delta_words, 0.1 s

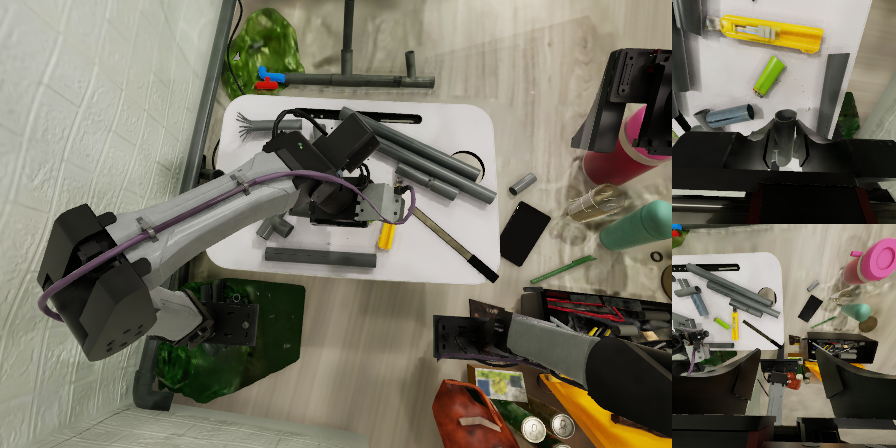R 337 406 197, 3 88 47, 100 0 -6, 87. L -19 643 166, 33 94 -6, -16 -1 -99, 31. Camera 712, -3 98 22, 100 3 0

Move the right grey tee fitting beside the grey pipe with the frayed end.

L left 1 up 15 away 2 tipaway 1 close 31
